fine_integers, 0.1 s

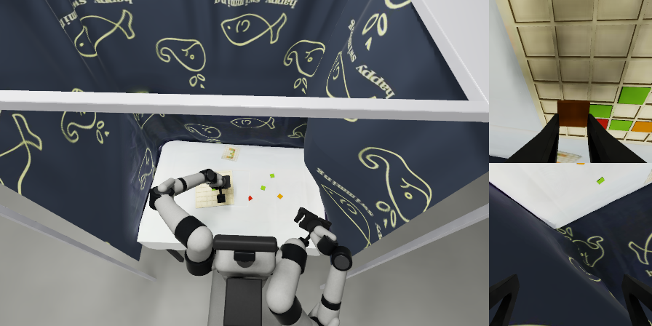R 195 -261 319, 75 -2 -66, 33 88 35, 89. L 459 136 50, 28 -8 -96, -7 99 -10, 24. Camera -189 -9 1337, 53 2 -85, 3 -100 -1
19534,-26096,31877,5748,22258,2326,8937,45898,13640,5021,-1204,28551,-1307,2359

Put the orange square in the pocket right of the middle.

19534,-26096,31877,5748,22258,2326,8916,46663,15465,4378,-1570,28339,-1257,1804
